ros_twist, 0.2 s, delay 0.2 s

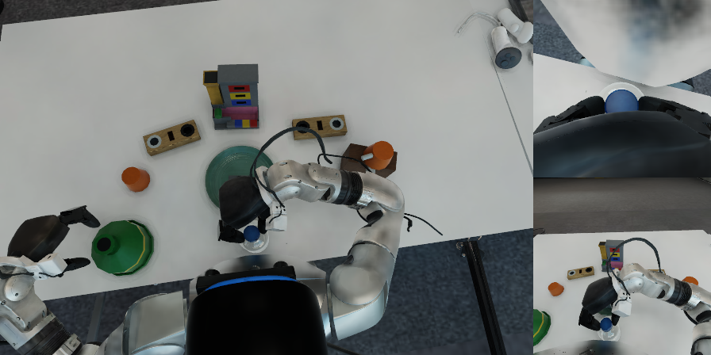R 128 8 139, -50 -15 -85, -29 96 0, 29, tips -23 63 122, -24 106 122, -53 48 55. L 142 328 122, -11 -50 -86, 98 -21 0, 58, tips 29 47 122, 32 121 119, 58 47 55. Camera 61 -17 725, 29 -3 -96, -10 -100 0

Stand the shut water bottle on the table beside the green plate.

right_twist: {linear: {x: -0.003, y: 0.000, z: 0.001}, angular: {x: 0.02, y: 0.01, z: -0.02}}
right_gripper: {position: 0.058}
right_thumb: {thumb_x: -0.006, thumb_y: -0.025, thumb_z: 0.003}
right_index: {index_x: -0.005, index_y: 0.018, index_z: 0.003}
right_middle: {middle_x: 0.000, middle_y: 0.000, middle_z: 0.000}
left_twist: {linear: {x: 0.000, y: 0.000, z: 0.000}, angular: {x: 0.00, y: 0.00, z: 0.00}}
left_gripper: {position: 0.065}
left_thumb: {thumb_x: 0.000, thumb_y: 0.000, thumb_z: 0.000}
left_index: {index_x: 0.000, index_y: 0.000, index_z: 0.000}
left_middle: {middle_x: 0.000, middle_y: 0.000, middle_z: 0.000}
